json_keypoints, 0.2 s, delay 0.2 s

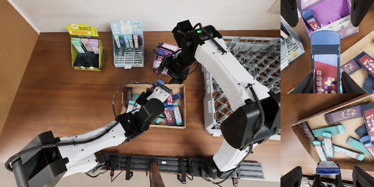R 341 -36 185, -5 44 -90, -41 -83 -38, 60. L 295 6 145, 86 -23 -45, -42 -82 -39, 30. Camera 40 10 750, 37 9 -93, 5 -100 -7
{"right": {"points": [346.5, -87.8, 292.6, 357.6, -2.3, 200.0, 324.6, -68.9, 169.5]}, "left": {"points": [190.9, 33.2, 198.9, 284.1, -14.4, 135.2, 304.9, 26.4, 154.5]}}

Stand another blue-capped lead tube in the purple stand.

{"right": {"points": [336.5, -81.6, 281.9, 347.8, 6.5, 191.6, 314.5, -60.0, 159.0]}, "left": {"points": [191.0, 33.2, 199.0, 286.4, -10.0, 137.4, 302.7, 21.9, 152.4]}}
